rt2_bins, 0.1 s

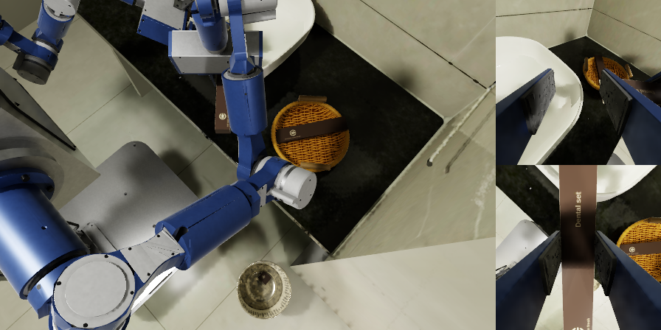R 461 -139 226, 19 18 -97, 71 -71 1, 30. L 535 -56 233, 55 -67 -49, -70 -70 17, 45. Base. Camera 216 -458 820, 23 23 -95, 71 -71 0

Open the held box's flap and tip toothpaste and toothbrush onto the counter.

0 128 128 128 128 128 128 255 128 128 122 129 128 127 122 128 128 128
